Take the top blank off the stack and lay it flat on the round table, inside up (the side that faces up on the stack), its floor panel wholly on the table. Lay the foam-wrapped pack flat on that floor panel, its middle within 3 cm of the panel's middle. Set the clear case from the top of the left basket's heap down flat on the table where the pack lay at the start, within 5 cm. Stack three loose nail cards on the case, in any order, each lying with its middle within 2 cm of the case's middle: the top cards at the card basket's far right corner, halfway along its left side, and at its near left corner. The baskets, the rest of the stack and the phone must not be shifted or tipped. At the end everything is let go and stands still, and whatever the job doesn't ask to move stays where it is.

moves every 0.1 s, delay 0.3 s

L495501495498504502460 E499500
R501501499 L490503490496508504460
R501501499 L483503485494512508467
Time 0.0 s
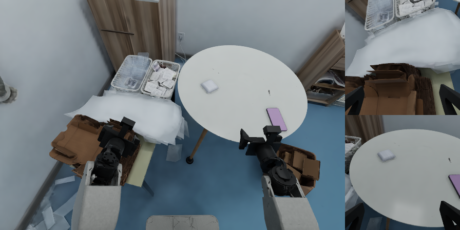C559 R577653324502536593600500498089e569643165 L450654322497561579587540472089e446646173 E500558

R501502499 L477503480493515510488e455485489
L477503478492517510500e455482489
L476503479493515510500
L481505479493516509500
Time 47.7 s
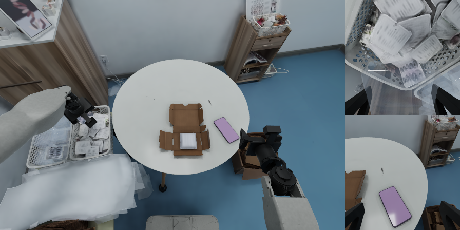C559 R581650328502536593600500498089e573640169 L397680361485597519436505423070e378589253 E500558

L538503509499490497490
L538505508499490496490
L538505508499490496490
L539505507498490497490
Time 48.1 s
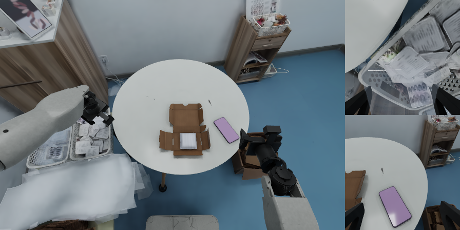C559 R581650328502536593600500498089e573640169 L413684362486598514448505415070e385595258 E500558

L539505507498490497490
L540505508499490496490
L540504509499490496490e526519512
L538505507498489497490e527519511
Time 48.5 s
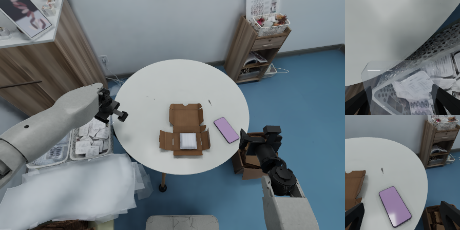C559 R581650328502536593600500498089e573640169 L426687364488599509461504408070e392601264 E500558

L540508505498490497490
L541508504498491497490
L540506506498490496490
L539505507498489496490
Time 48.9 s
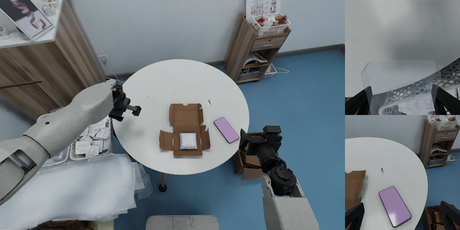C559 R581650328502536593600500498089e573640169 L441689367491599506477504403070e402607268 E500558

L539504508499490496490
L538505507498490497490
L537506507498490497490
L524503505499494497490
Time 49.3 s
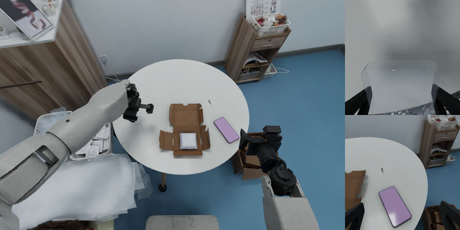C559 R581650328502536593600500498089e573640169 L455692369495600503491502400070e412612273 E500558

L515508504500496497490
L506514505500495499490
L503515503499495500490
L505514500
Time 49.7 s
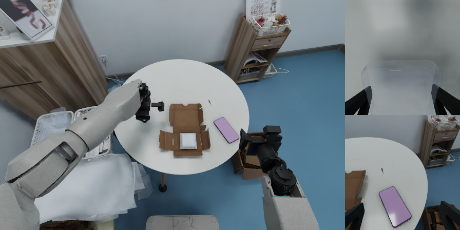C559 R581650328502536593600500498089e573640169 L467695370499600500500500400070e420615276 E500558

L505511501
L505508503
L502507503
L501506502
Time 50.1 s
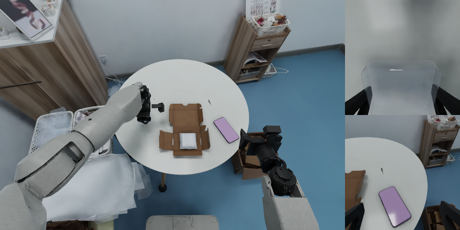C559 R581650328502536593600500498089e573640169 L466701370498600499505499400070e424617276 E500558

L501506502
L502506502
L502506502
L502503502
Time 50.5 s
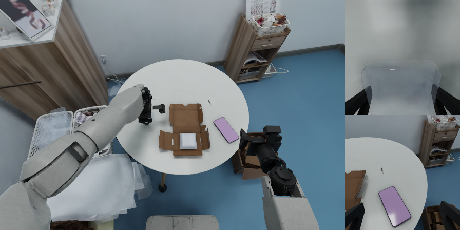C559 R581650328502536593600500498089e573640169 L466705371498600499505499400070e426618276 E500558

L502500502
L502498502
L502498502
L501499502
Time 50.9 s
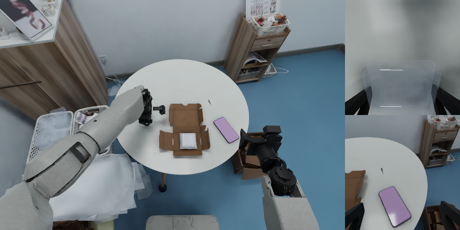C559 R581650328502536593600500498089e573640169 L466706371498600499505499400070e427618276 E500558

L501499502
L501499502
L501499501
hold
L501500500500500499514
L501499500500500499512
L500500500500500500510
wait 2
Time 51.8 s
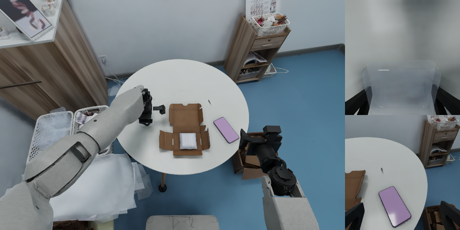C559 R581650328502536593600500498089e573640169 L467706371499600499505499400079e427618276 E500558

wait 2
L499485500500500500495
L500471500500500500495
L491464500501499500500
L479464503502498501500
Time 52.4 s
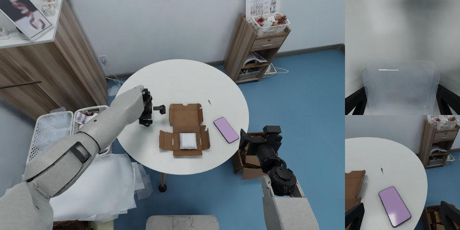C559 R581650328502536593600500498089e573640169 L467706370499600498506499400079e425617276 E500558

L466475501502496501500
L461485500501495501500
L459493497501495501500
L460498495500495501500
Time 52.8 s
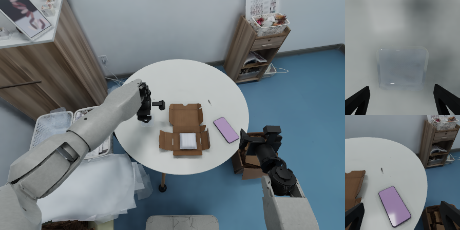C559 R581650328502536593600500498089e573640169 L464692370500600500507500400075e418615274 E500558

L461500493500495501500
L461499494501495501500
L461498496501495501500
L459497496501494501500
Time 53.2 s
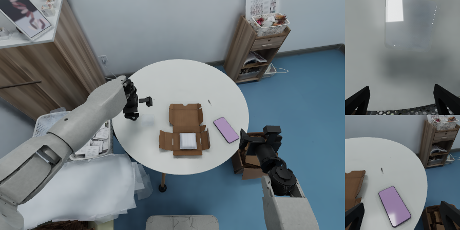C559 R581650328502536593600500498089e573640169 L448690369498600501514501401075e410612271 E500558

L459497496501494501500
L459498495501495501500e486499486
L460498495501495501500e487499486
L462500493500495501500
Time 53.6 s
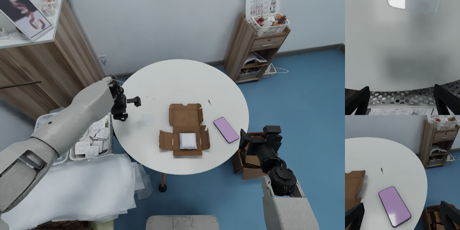C559 R581650328502536593600500498089e573640169 L433688368498600503521503402075e403610266 E500558

L462500493500495501500
L461499495500495501500
L461498496501495501500
L464499496501496501500
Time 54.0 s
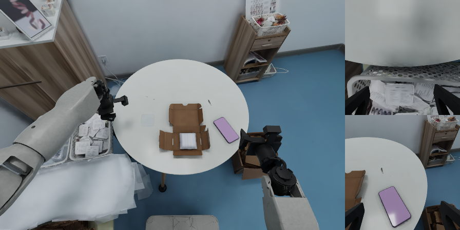C559 R581650328502536593600500498089e573640169 L420687367497600504528505404075e398609262 E500558

L475501496
L481506497500498500500
L485509498500498500500
L489511497500498500500
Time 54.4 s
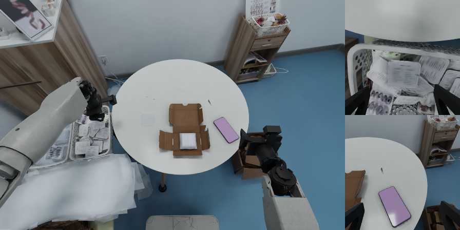C559 R581650328502536593600500498089e573640169 L406685366495600505533506406075e394607259 E500558

L493508498
L497507499
L499507500
L500508500
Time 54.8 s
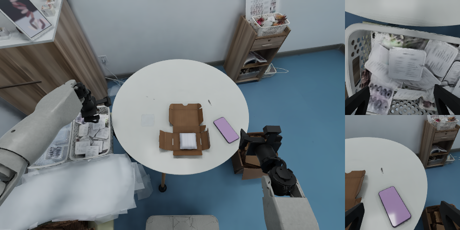C559 R581650328502536593600500498089e573640169 L401688365495600505535507406075e394607258 E500558

L501509500
L500510500
L500508500
L500505499
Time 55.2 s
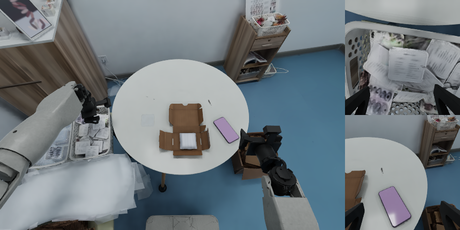C559 R581650328502536593600500498089e573640169 L401691366495600506535507407075e394608258 E500558

L500502499
hold
hold
hold
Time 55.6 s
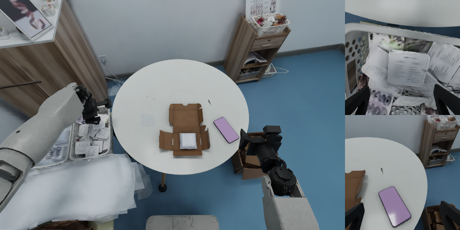C559 R581650328502536593600500498089e573640169 L401693366495600506535507407075e396609259 E500558

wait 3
L500510498499503500500
L500518496498506500500
L500515496498505500500
L502512499499503500500
L500512501
L500512501500502501500
L501510501
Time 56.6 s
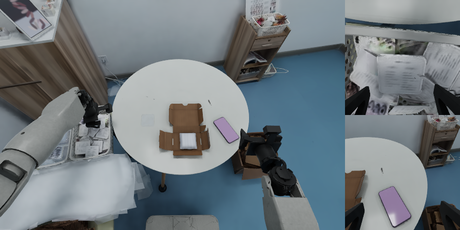C559 R581650328502536593600500498089e573640169 L401699363497600503529504404075e397610259 E500558

L502508501
L501506502500501500500
L501506501
L500505501500502501500
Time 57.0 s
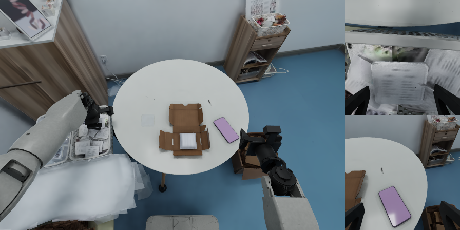C559 R581650328502536593600500498089e573640169 L401704363496600503528504404075e399611260 E500558

L500504502
L500503502
L500503501500500500460
L501501502501500500460
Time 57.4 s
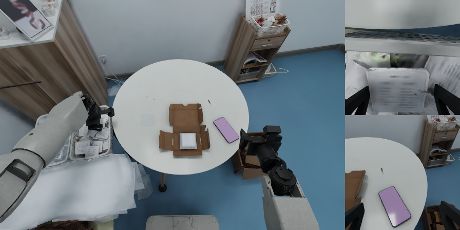C559 R581650328502536593600500498089e573640169 L401705363496600503526504403075e400612260 E500558

L501501500500500500460
L502501499499500500460
L502501498499500500460
L501501499500500500460
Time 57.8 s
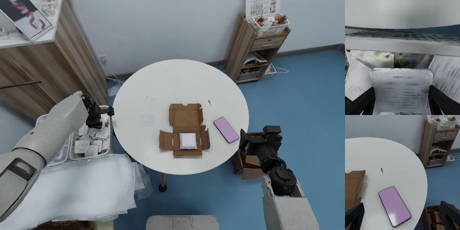C559 R581650328502536593600500498089e573640169 L401705365496600504526505404061e401612261 E500558

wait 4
L500494499
L499487499
L497473499
L493461502
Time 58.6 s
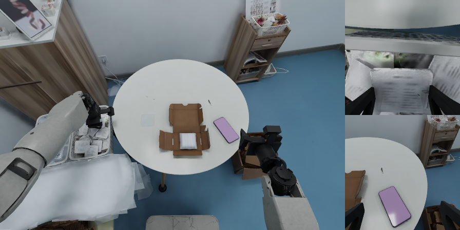C559 R581650328502536593600500498089e573640169 L401705364496600504526505404061e400611260 E500558

L500463504501503500490
L510470507501506499490
L522481508501506498490
L533489508501505498490
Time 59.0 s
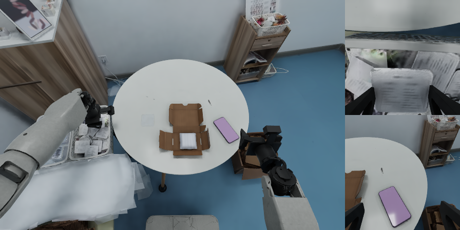C559 R581650328502536593600500498089e573640169 L402696362496600502524503403061e397609259 E500558

L535495506500503498490
L536497506500503499490
L535496508
L534494509501502499490
